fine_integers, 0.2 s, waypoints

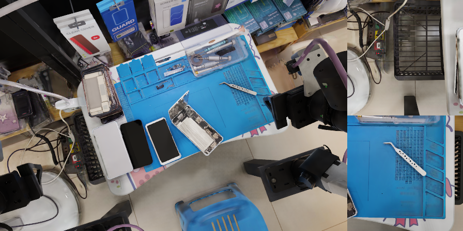R 203 -245 254, 48 4 -88, 9 -100 0, 89. L 208 340 240, 36 -1 -93, -1 -100 0, 77. Camera 156 23 745, 15 -5 -99, -30 -95 0
20344,-24451,25351,-30173,-1324,-7711,8933,20796,33984,23959,30835,-78,5772,7667

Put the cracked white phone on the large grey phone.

done
